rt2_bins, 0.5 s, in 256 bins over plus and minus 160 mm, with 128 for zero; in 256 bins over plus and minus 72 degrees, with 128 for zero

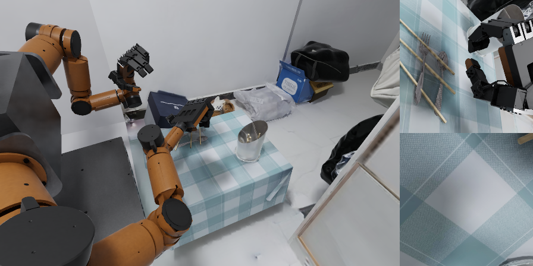R 545 23 98, 36 -5 -93, -93 -6 -35, 25, tips -95 -80 143, -88 -103 145, -63 -119 143, -37 -90 43, -19 -109 35. L 340 167 305, 29 -82 -50, 59 -26 77, 84, tips -95 67 155, -127 154 153, -103 174 151, -37 90 43, -19 109 35. Camera 223 -673 794, 30 65 -70, 91 -42 0

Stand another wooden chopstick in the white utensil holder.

0 102 114 87 130 146 105 214 128 128 128 128 128 128 128 128 128 128 128 128 128 128 128 128 128 128 128 128 128 113 128 128 128 128 128 128 128 128 128 128 128 128 128 128 128
